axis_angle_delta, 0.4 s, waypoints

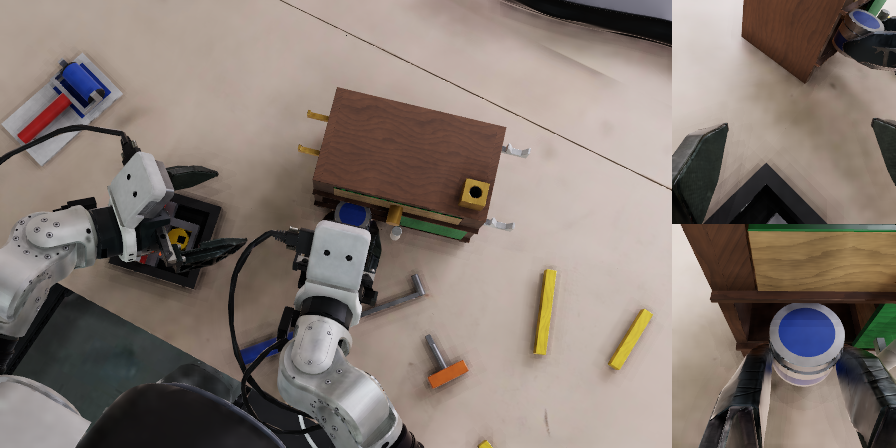R 284 36 50, 84 24 -49, 28 -96 1, 37. L 233 160 53, 68 -62 -39, -55 -79 27, 82. Camera 146 -27 832, 17 10 -98, 50 -87 0

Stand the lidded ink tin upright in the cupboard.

right position: 2.7 0.6 -0.3; rotation: 0.38 0.91 -0.16 1.0; gripper: 0.0
left position: 0.0 0.0 0.0; rotation: -0.99 -0.11 -0.05 0.1
